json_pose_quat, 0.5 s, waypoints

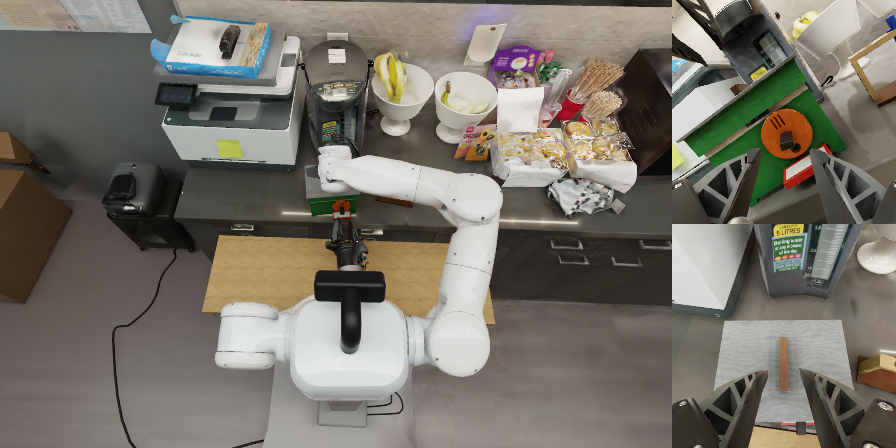R 522 53 199, 58 7 -82, 11 -99 0, 25. L 421 16 60, 99 12 0, 10 -81 -57, 39. Camera -162 16 1101, 49 2 -87, 3 -100 -1
{"right": {"position": [0.522, 0.053, 0.199], "rotation": [0.017, -0.951, -0.054, -0.304], "gripper": 0.025}, "left": {"position": [0.421, 0.016, 0.060], "rotation": [0.252, -0.685, 0.173, -0.661], "gripper": 0.039}}

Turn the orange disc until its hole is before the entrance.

{"done": true}
